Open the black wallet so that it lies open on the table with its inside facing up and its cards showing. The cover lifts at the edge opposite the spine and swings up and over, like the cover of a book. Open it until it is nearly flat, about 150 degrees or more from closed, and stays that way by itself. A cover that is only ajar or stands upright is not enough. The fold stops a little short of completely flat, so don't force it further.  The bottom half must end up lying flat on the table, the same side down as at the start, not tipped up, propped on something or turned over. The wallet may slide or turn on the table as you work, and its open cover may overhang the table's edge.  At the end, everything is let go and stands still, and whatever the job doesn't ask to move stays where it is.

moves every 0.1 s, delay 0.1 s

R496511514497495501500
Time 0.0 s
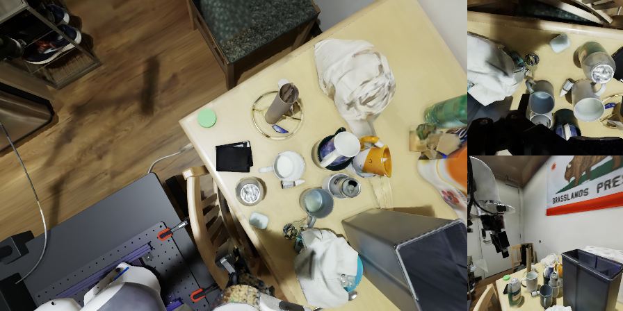C587 R513644205514599505439505579085e400565143

R492521527495491501500
R488537545491484502500
R487548558489480502500
R488556563486476503500
R489561564485475503500
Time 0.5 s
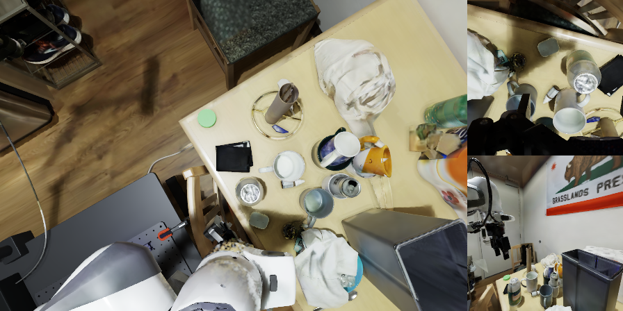C587 R506656219512599497426511566085e409562148

R492562562484473504500
R495561561484473504500
R498560557484472504500
R499560554484472505500
R500560549484472505500
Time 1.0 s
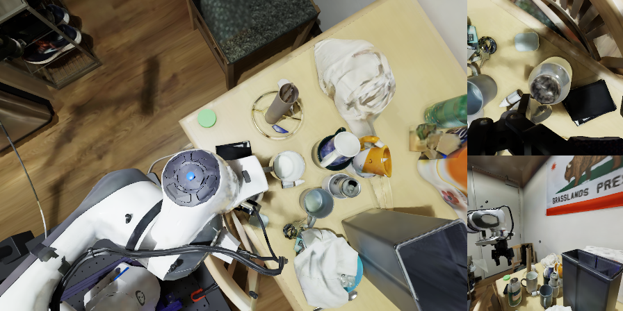C587 R500679238512597480408518534085e429558166

R501560546485472505500
R502560540485472505500
R503560536485472505500
R504558529488477504500
R504556524490482503500
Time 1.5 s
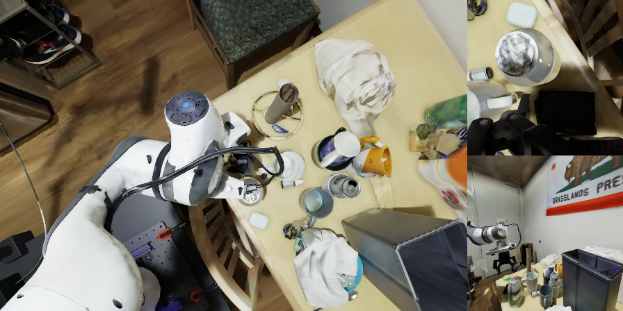C587 R497698249515593467401516501085e447562184

R505547518494489502500
R506538514497494501500
R508523512
R509511509
R508503508
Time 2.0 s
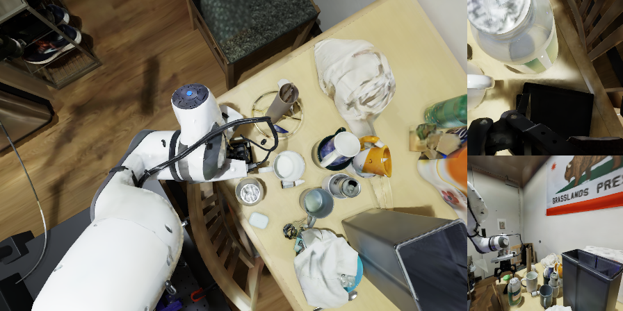C587 R497714252516591462401511487085e458570196

R508500507
R507499507
R507499506
R505500505
R503501503
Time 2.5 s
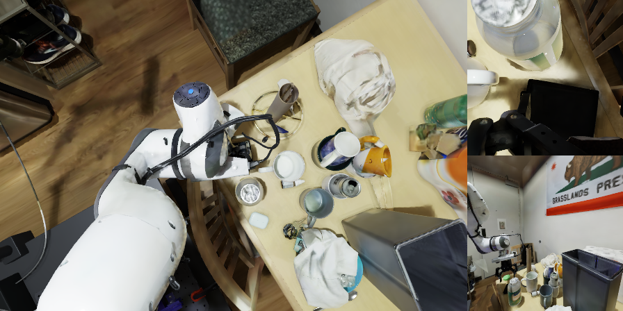C587 R498714254517591463402513487085e459571197

R501502502
hold
hold
hold
hold
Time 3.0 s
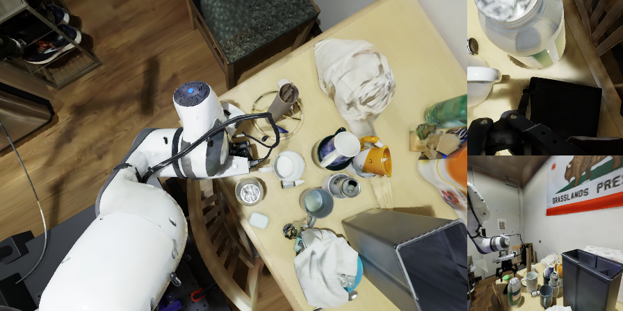C587 R499714254518591463402514487085e459571198

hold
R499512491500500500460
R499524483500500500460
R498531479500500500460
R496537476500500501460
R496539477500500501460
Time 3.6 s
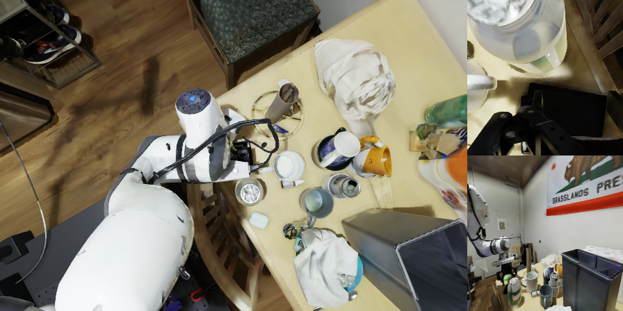C587 R499722250518591463402514487053e461573199

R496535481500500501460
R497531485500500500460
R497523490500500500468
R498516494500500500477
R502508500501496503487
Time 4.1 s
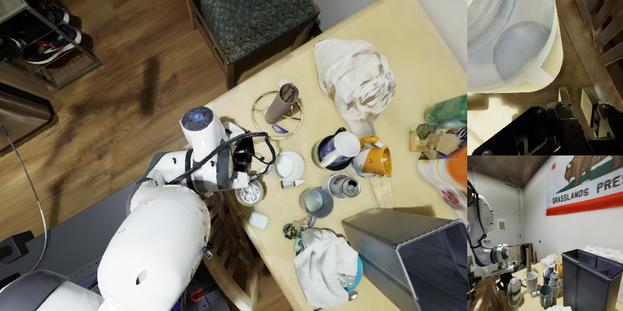C587 R499733245518591462402514487006e466578203

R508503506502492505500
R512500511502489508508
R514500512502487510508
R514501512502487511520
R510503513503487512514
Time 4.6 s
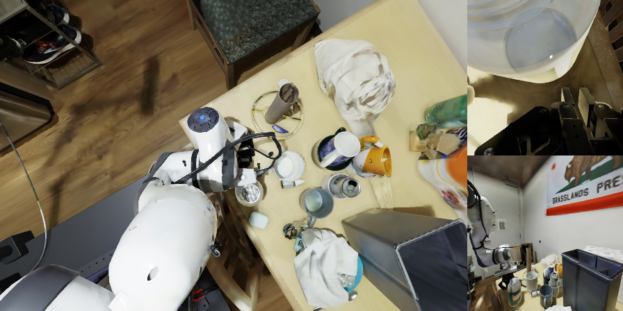C587 R503734248517592466404509475013e468579203

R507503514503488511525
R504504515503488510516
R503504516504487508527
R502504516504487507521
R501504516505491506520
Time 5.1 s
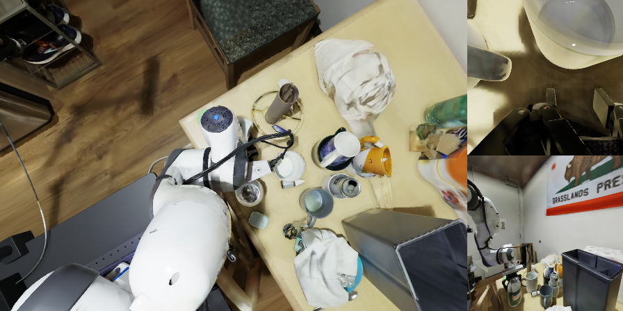C587 R507735253515595471408502460048e472581202

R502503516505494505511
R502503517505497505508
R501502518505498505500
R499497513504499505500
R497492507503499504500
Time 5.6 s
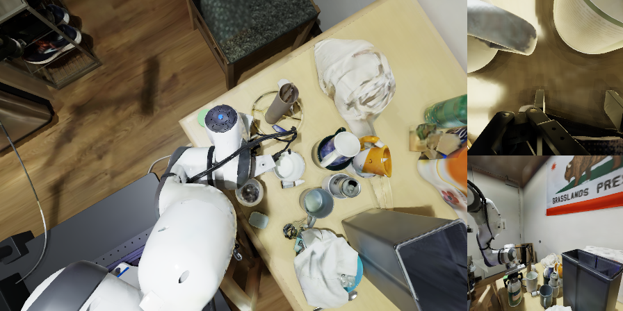C587 R508736257514596476410502456060e473582202

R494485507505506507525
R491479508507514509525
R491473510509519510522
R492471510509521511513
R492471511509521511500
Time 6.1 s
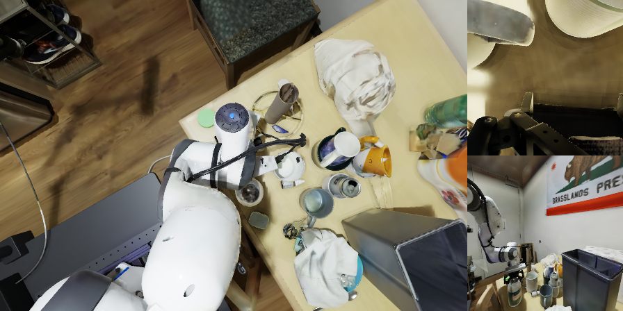C587 R507731261503598482404498472085e474581199

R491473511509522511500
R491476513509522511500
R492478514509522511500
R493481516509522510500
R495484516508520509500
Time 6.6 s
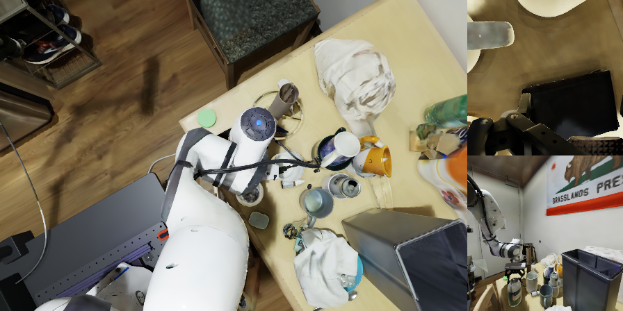C587 R505725267488599494401488499085e476579194

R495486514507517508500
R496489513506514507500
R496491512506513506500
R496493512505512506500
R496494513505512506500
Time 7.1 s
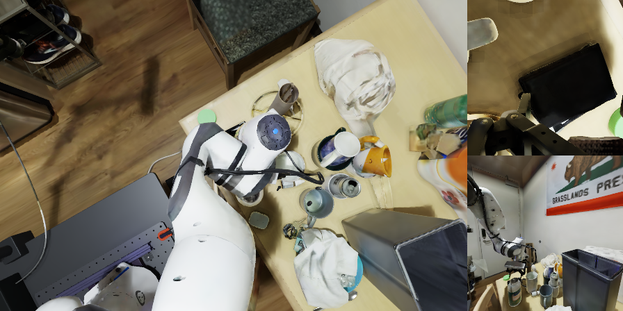C587 R506722271481598503403481516085e477579192

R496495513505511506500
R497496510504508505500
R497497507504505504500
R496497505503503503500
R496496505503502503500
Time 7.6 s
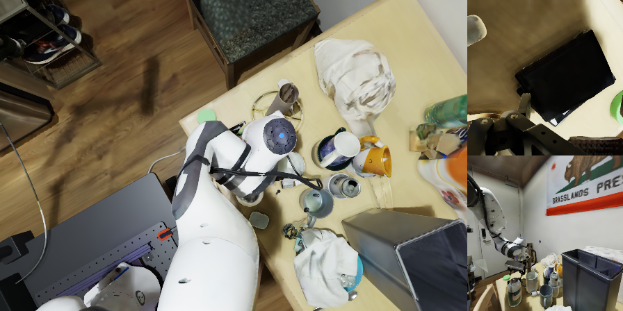C587 R506722273479598507405478523085e478579192

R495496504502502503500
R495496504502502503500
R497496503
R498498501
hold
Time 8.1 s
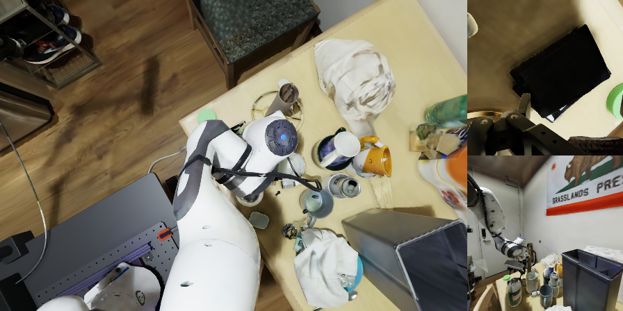C587 R505721274477597509406476525085e478579191

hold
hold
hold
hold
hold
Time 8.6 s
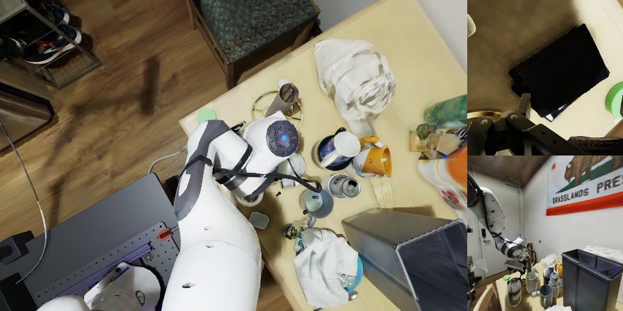C587 R505721274477597509406475524085e479580191

R503509490496496501500
R506519481492492501500
R511527482493493501500
R516532487495495500500
R515533494497497499500
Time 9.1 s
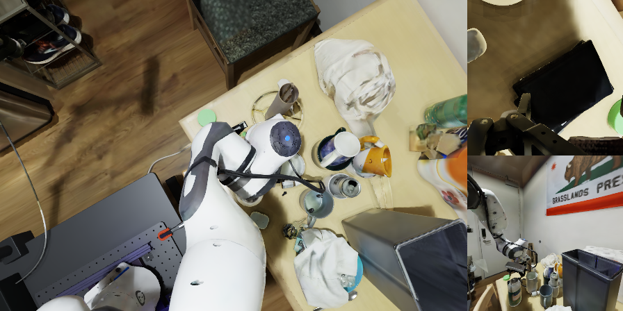C587 R506726270474596504406474521085e481582191

R513531498497498498500
R511527501498498497500
R509523503498498497500
R508518504499499496500
R508515503499499496500
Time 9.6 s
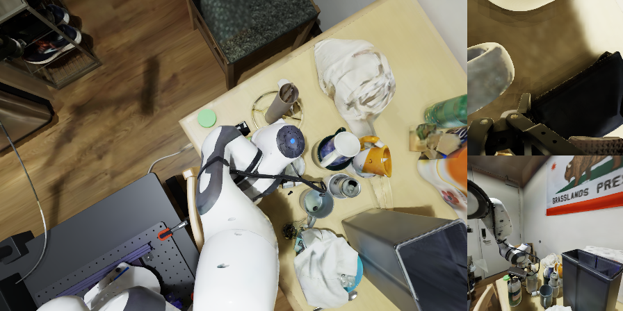C587 R507734268472596502406472520085e486587193

R507512503499499496500
R506511503499499496500
R503510503499499496500
R499509504499499496500
R497507504499500498500
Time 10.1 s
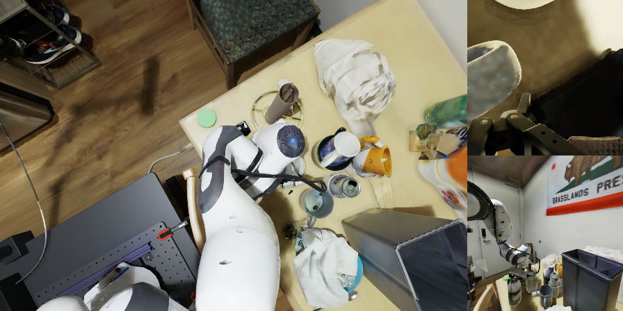C587 R507735268472596502406472520085e486588194

R495506505499501500500
R493501504500502503500
R491497504500502505500
R488490504500502508500
R487485502500500509500
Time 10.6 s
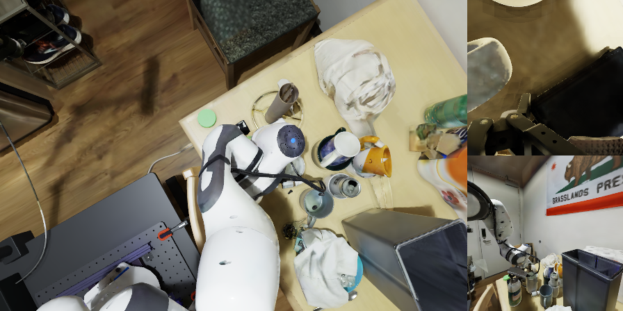C587 R506734270469595503407470521085e486588193

R485479498500497509500
R483474494500493509500
R482470491499490506500
R482467488499488504500
R480466486498485501500
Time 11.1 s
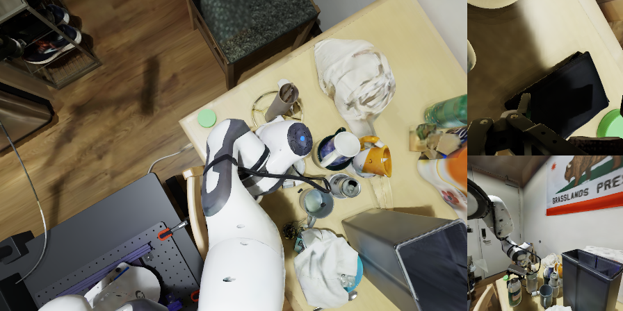C587 R499726269459591501410459513085e486586190

R477467484498483500500
R477472483499482497482
R479476483501482495482
R483482484503483492470
R486487484504486490480
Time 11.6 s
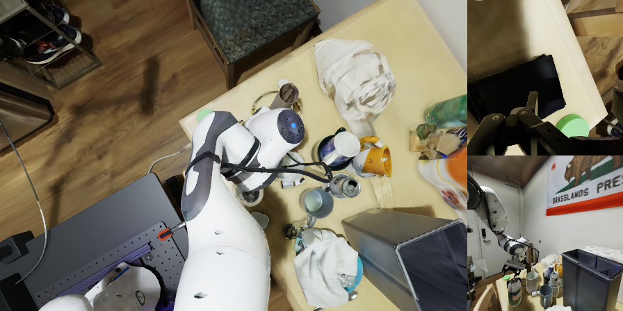C587 R491717268459591495409458493063e480580189

R492492485504490490489
R495496487505491487487
R497498489505492485489
R497498490505492484489
R496497491506491482489
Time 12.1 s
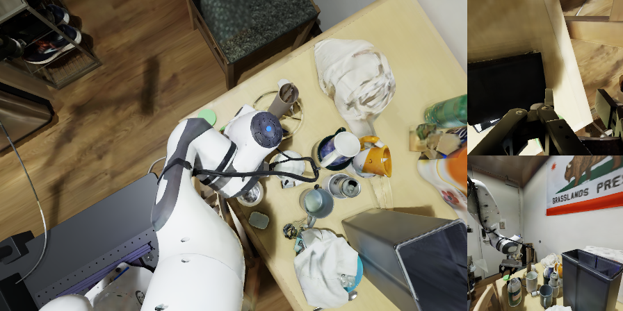C587 R487716267469595498407469480040e473574187

R496496492506491480492
R497496493505492481494
R498495493503495485500
R501495493501498490500
R504496493500500492500
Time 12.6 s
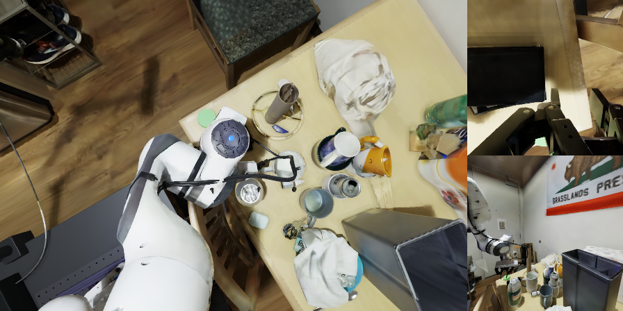C587 R484716267483598502406484470032e467570186

R506497494500500494500
R505498496500501494500
R504498496500501496500
R502498498
hold
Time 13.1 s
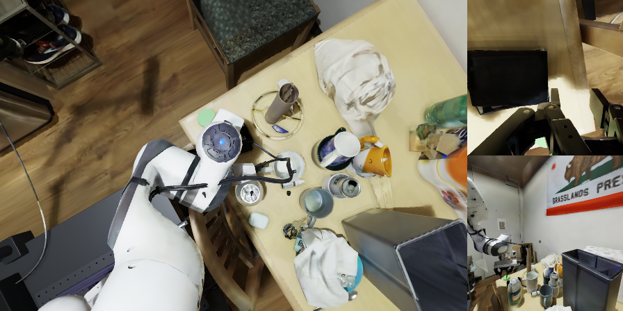C587 R485715266487599503405489470032e465568186

hold
hold
hold
hold
hold
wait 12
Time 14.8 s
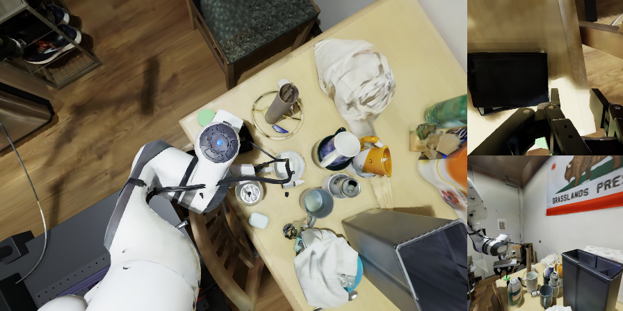C587 R485715265488599502405489471032e464568186

hold
R509504503499506503540
R518508506497513507540
R526513507496519510540
R529516508495522513540
R528517510495524515532
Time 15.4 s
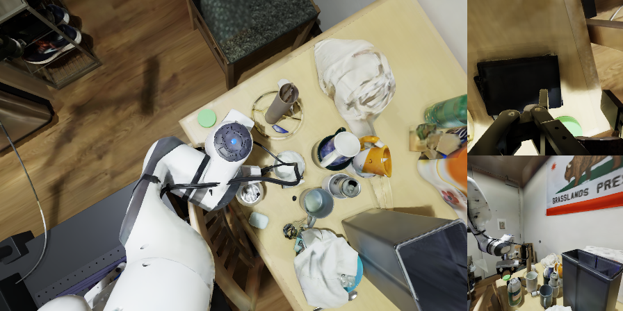C587 R492717267484599503403484484062e469572187

R527516511495524515523
R526515512495524515514
R525514513495524515505
R521519509496517512500
R516522506497510509500
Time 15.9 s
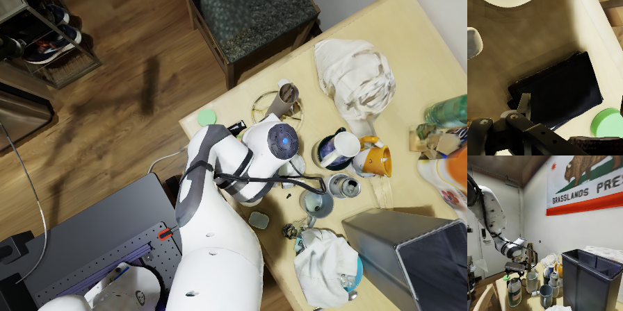C587 R504723269471595504405470513085e481581189

R509521504498506506500
R505519503499503504500
R503515503499502503500
R503512502
R503508502
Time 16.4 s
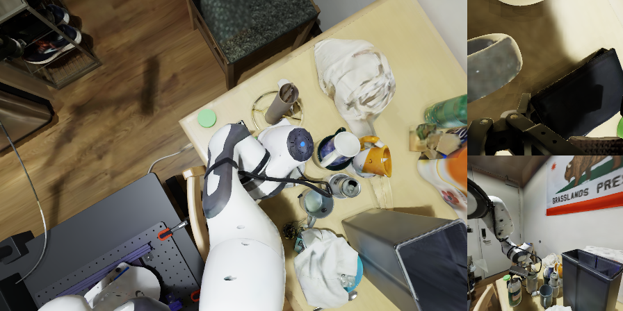C587 R507731269466594505408466518085e487588191

R502507502
R501507503
R501508503
R501509503
R501510502
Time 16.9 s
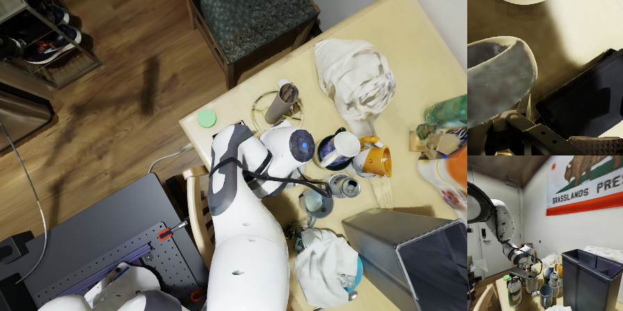C587 R507734269465594506408465518085e489590192

R501507502
R501504502
R501503502
R501503502
R500503501
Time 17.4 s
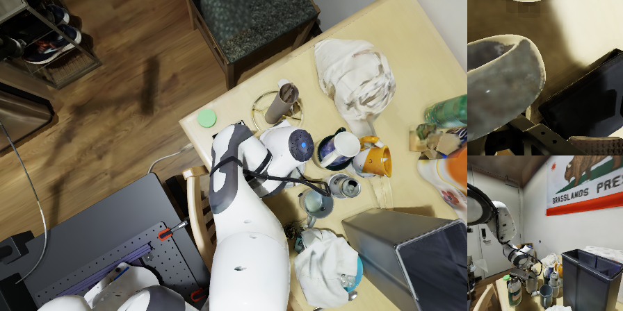C587 R507736270466594505408465518085e489591192

R500503501
R500502500
R499502500
R499502499
R497501500499499502500
R495500501500499504500
R492499501500499506500
R490498502500499508500
R487497503500499508500
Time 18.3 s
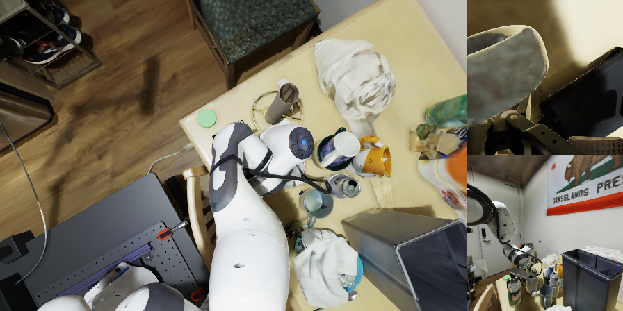C587 R508736270465594504408465517085e489591193

R484497503501500507500
R480490504501500506500
R477483503501500506500
R475475500501498505500
R474468497501497505500
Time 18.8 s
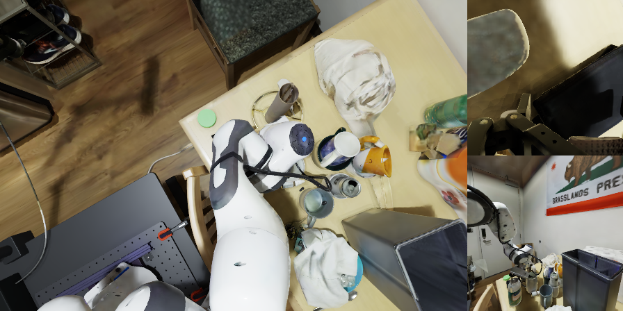C587 R504735272462593504409462516085e489591193

R473460491501492504500
R471455485500488503500
R470454480500484503500
R468455477499481502500
R469459477500480501484
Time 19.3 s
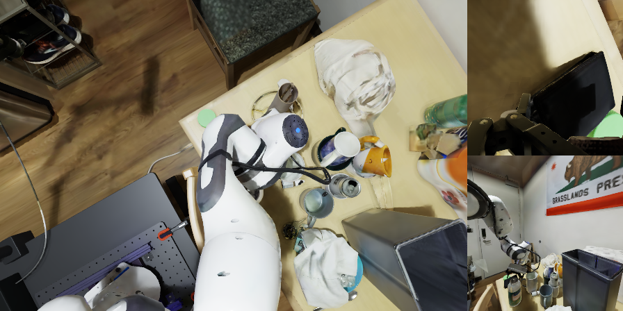C587 R497725271460592499408460503085e485585192

R470463478501480500484
R473470480503482496472
R477477481504484494482
R483483482504488494485
R486487484505490491478
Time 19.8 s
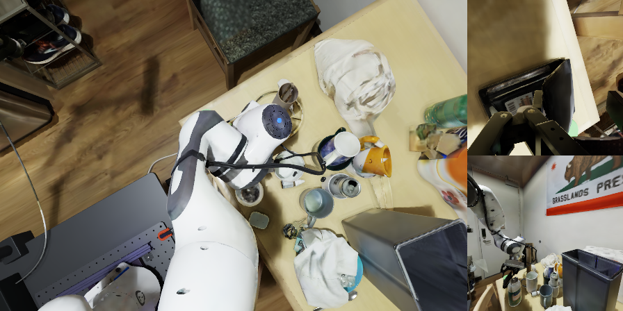C587 R488717269464593495409464482054e478578190

R489490486505492490487
R489491487505492488489
R491491487504494491500
R491491488504493488491
R491492489505493485491
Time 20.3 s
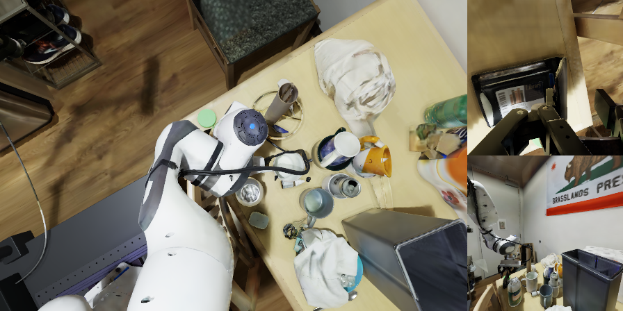C587 R486717269475597499407475472039e472573188

R490492489505493485493
R491492488502495488500
R495492487500498492500
R499492488499500495500
R502493488499501497500
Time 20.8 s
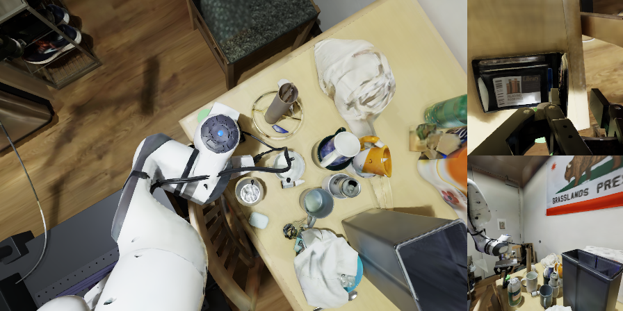C587 R483716269485599502408487464032e466570188

R502495489499501497500
R501495489
R500495491
R500496493
R500497496
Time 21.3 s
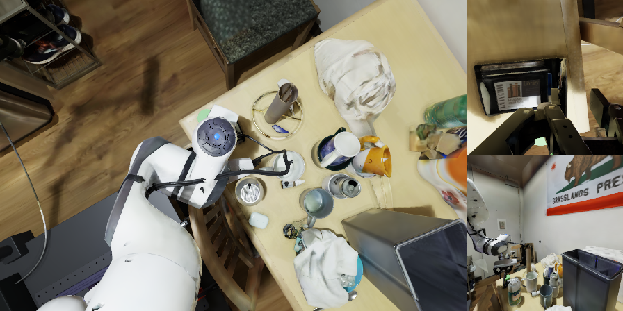C587 R483715267488599501407489465032e464569187

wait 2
R499501502
R499501502
R499501502
R499501502
R499501502
R499501502
R499501502
R499501502
R500502502
R500501502
R501501502
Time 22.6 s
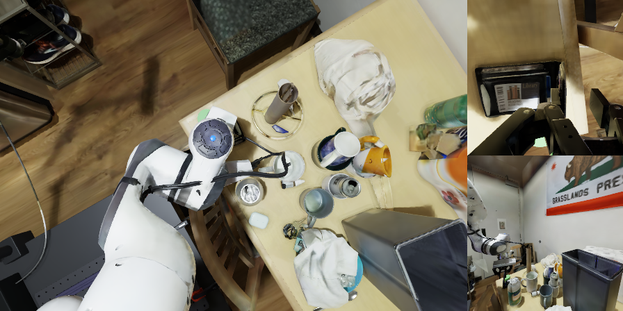C587 R483715266488599501407489465032e463568187

R501500502
R501500502
hold
hold
hold
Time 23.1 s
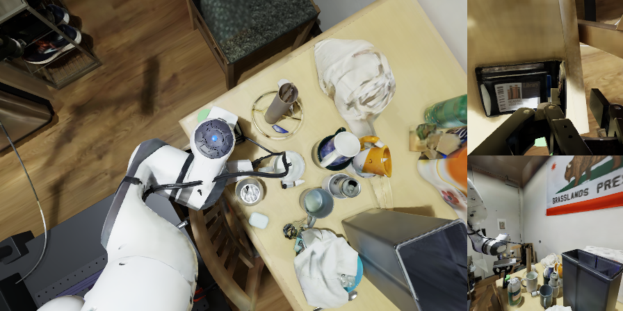C587 R483715267488599502407489465032e464568187

hold
hold
R500500499500500500468
R500500499500500500468
R500500499500500500471
R500500499500500500480
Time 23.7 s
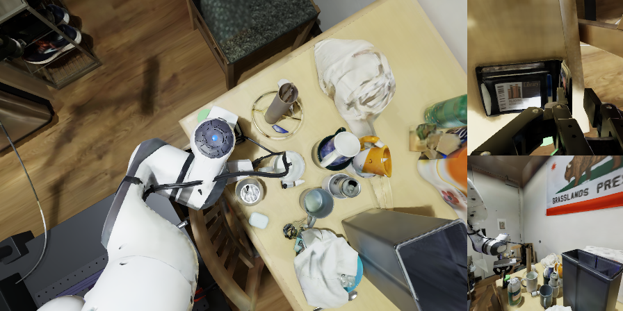C587 R483715267488599502407489465010e464568187

R500500499500500500490
hold
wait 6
R500498495500506499496
R500497490501513498496
R500497487501518496496
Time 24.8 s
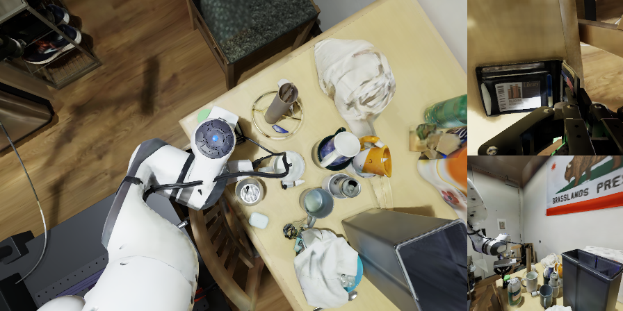C587 R484715267488599502406489469004e463568187

R500497484501520494496
R501497482501521491496
R503497482500521490496
R505497484500521488496
R506498486499520487496
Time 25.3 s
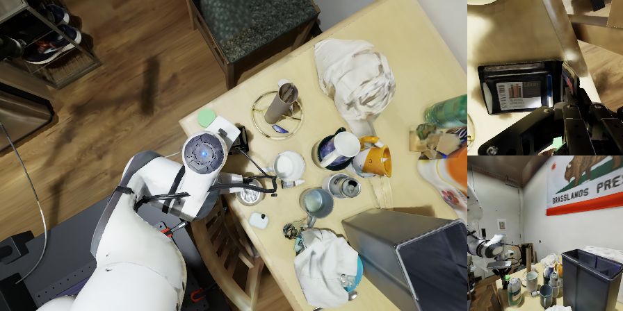C587 R484715264496600507400497494004e459566186

R508498489499519487496
R509498492499519487496
R511499495499519487496
R512499497498519486496
R513500500498518485496
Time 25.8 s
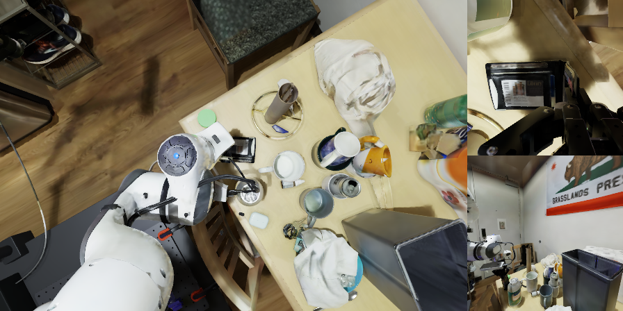C587 R487715262513599505402512517004e454565188

R515500502497517485496
R509502503495512482496
R503503506494508480496
R496505508494505478496
R494506509494503477496
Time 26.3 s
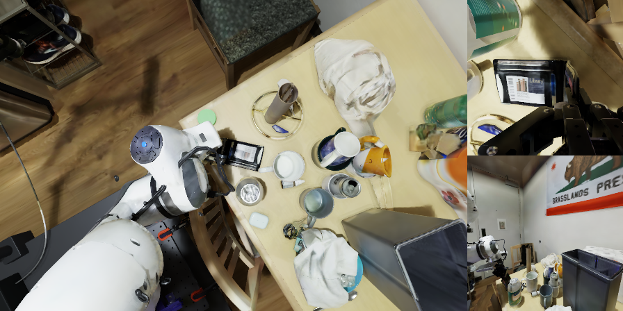C587 R487716262533594497410532529004e451566192

R500505506496501484536
R506503503498500491536
R505508504499497496537
R501513506500494498528
R493519509500492500519
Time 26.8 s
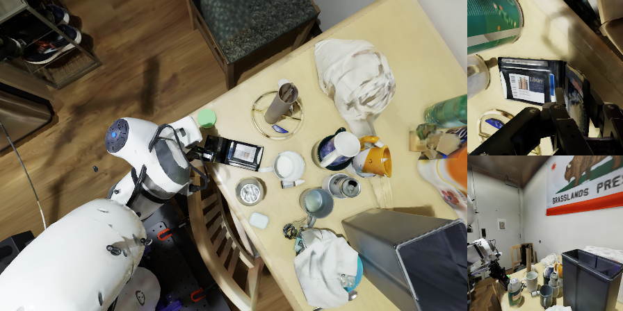C587 R485719262543590495414543526033e450568197

R487524512501491501510
R487524513501492502500
R489523513501492502500
R492518512501494501500
R494513511501495499500
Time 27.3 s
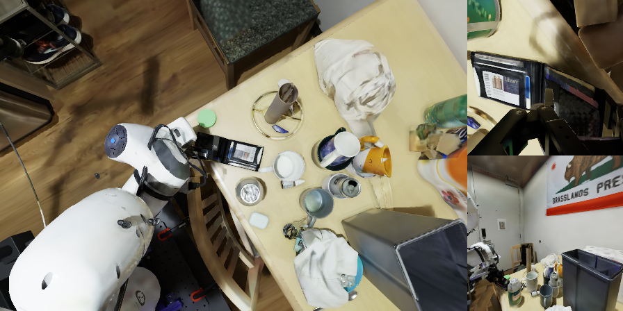C587 R480726264540591498410540518043e452571201

R493506511501497499500
R491501511
R492489511
R493480510
R497463507
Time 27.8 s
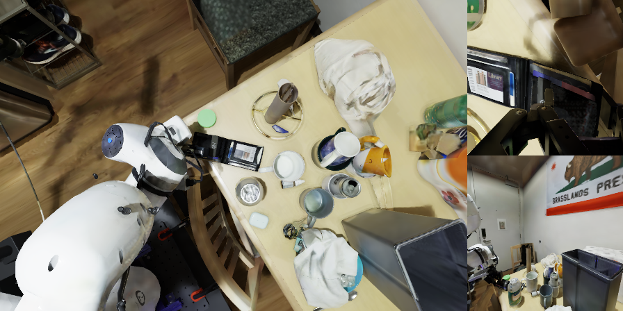C587 R476728266539592500409539515043e451571202

R501447504
R505434499500499497540
R509426493500499496540
R508443489499499496539
R506463487499499497530
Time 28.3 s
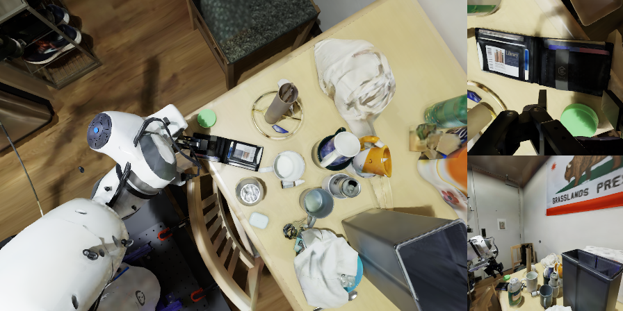C587 R476709270540592502409539516064e445565194

R502482487498500498521
R501493488498500499512
R501496491
R501496494
R501495496
